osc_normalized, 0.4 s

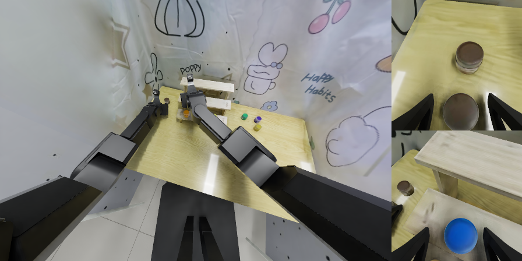R 652 60 141, 75 19 -64, 25 -97 0, 60. L 686 243 24, 77 -7 -63, -9 -100 0, 59. Base. Camera 218 26 573, 48 0 -88, 3 -100 1

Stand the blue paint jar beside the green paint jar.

[0.023, 0.037, 0.000, 0.020, 0.009, 0.002, 0.13, -0.078, -0.051, 0.126, -0.022, 0.034, -0.004, -0.21, 0.000, 0.000, 0.000]
